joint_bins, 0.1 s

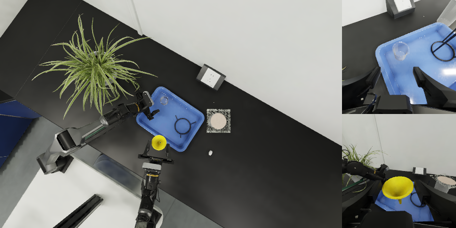R joints 21 87 -32 -1 -41 2, 381 -140 222, 92 37 -9, 37 -93 0, 68. L joints -27 137 -109 -8 28 9, 544 10 64, 57 -33 -75, -51 -86 -1, 77. Camera 441 -170 1126, 10 6 -99, 52 -85 0

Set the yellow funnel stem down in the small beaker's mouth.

128 128 128 128 128 128 167 128 128 128 129 128 127 201
